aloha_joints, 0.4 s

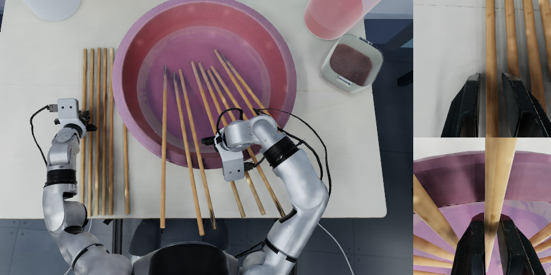R joints -111 -51 97 22 2 -64 66, 290 -81 127, 3 9 -99, -20 98 9, 10. L joints -51 50 -27 45 -55 36 -4, 411 311 12, 72 4 -70, 6 -100 0, 20. Camera 155 4 859, 21 -7 -97, -1 -100 7
[-0.891, 0.879, -0.476, 0.781, -0.962, 0.636, -0.076, 0.24, -1.944, -0.887, 1.687, 0.388, 0.038, -1.121, 1.150, 0.12]

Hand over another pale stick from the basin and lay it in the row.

[-0.930, 0.983, -0.435, 0.636, -1.041, 0.816, -0.041, 0.56, -2.113, -1.041, 1.724, 0.262, 0.275, -1.100, 1.251, 0.00]
